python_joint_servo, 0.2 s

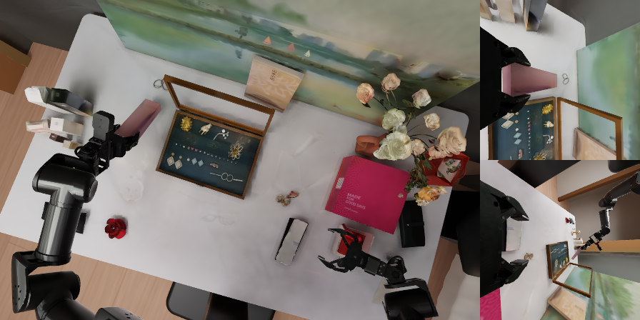R joints -5 -63 48 -92 -35 -21 54, 301 -182 179, -1 92 -39, 100 -2 -7, 85. L joints 20 52 22 -98 46 57 -10, 405 550 169, 58 1 -82, 2 -100 0, 64. Camera 393 138 1171, 6 3 -100, 36 -93 0
right.servo_j([-0.090, -1.093, 0.838, -1.599, -0.617, -0.362, 0.948])
right.gripper.move(0.085)
left.servo_j([0.350, 0.907, 0.386, -1.708, 0.804, 1.002, -0.173])
left.gripper.move(0.064)

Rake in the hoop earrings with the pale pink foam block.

right.gripper.move(0.086)
left.servo_j([0.308, 0.917, 0.353, -1.678, 0.803, 1.007, -0.174])
left.gripper.move(0.024)
